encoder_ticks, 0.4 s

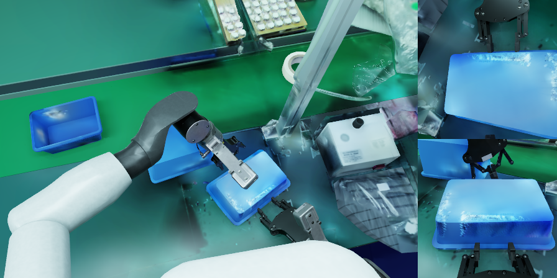R joints -56 24 -4 -118 8 -6 6, 257 -173 19, 83 37 -41, 41 -91 0, 43. L joints -65 11 84 -70 10 -8 -62, 407 -112 51, -7 -44 -90, -46 81 -36, 0. Camera 107 28 833, 43 -10 -90, -22 -97 0
1411,2316,2005,701,2142,1978,2120,43,1311,2172,3003,1250,2156,1956,1339,0

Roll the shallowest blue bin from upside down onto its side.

1414,2315,2004,700,2142,1981,2120,44,1297,2174,3039,1238,2135,1972,1363,0
